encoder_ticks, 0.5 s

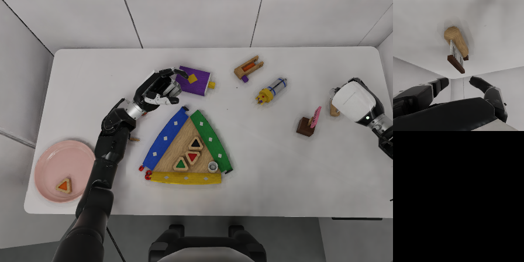R joints -24 -63 46 22 -77 -5 -29, 507 -445 89, 62 -41 -67, 56 83 0, 35, tips -12 124 171, -9 182 169, -14 119 104, -35 126 109, -55 129 107. L joints -31 16 -14 36 -43 -5 -46, 487 52 201, -40 -80 44, 91 -37 15, 56, tips 4 111 177, 2 190 172, 10 120 106, 31 124 110, 49 127 105. Camera 150 -7 849, 32 2 -95, -2 -100 -3
1776,1330,2566,2300,1176,1992,1722,35,-12,124,171,-9,182,169,-14,119,104,-35,126,109,-55,129,107,1690,2226,1891,2459,1555,1989,1523,56,4,111,177,2,190,172,10,120,106,31,124,110,49,127,105

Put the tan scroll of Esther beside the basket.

1779,1361,2578,2344,1153,2008,1695,31,-12,124,171,-9,182,169,-14,119,104,-35,126,109,-55,129,106,1690,2226,1891,2459,1555,1989,1523,63,4,111,177,2,190,172,10,120,106,31,124,110,49,127,105
